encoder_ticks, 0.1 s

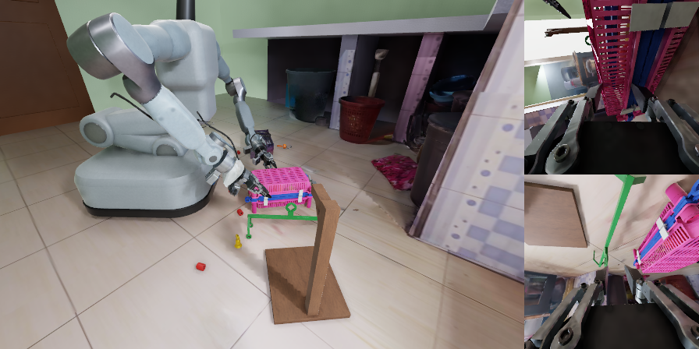R joints -49 3 -49 116 -111 -13 -22, 332 -330 210, 68 20 -71, -28 96 0, 32. L joints 36 -47 62 -73 56 1 -37, 371 15 126, 47 -84 -27, -4 28 -96, 53. Camera 328 -1060 712, -2 87 -49, 100 3 0
1486,2087,1493,3363,780,1901,1796,32,2461,1508,2755,1221,2690,2062,1631,53

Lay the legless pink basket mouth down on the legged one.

1486,2087,1493,3363,780,1901,1796,32,2462,1507,2756,1224,2691,2061,1629,13
